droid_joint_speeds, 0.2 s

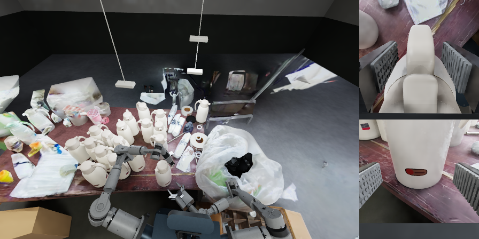R joints -51 102 -2 -106 -34 79 81, 281 99 113, 65 66 -38, 71 -70 0, 78. L joints 8 73 -39 -105 -77 100 -51, 423 140 257, 18 -16 -97, -70 -71 -1, 50. Camera -66 45 1271, 69 5 -73, 10 -99 3

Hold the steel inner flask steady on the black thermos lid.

[0.00, 0.00, 0.00, 0.00, 0.00, 0.00, 0.00, 0.00, 0.00, 0.00, 0.00, 0.00, 0.00, 0.00, 0.00, 0.38]
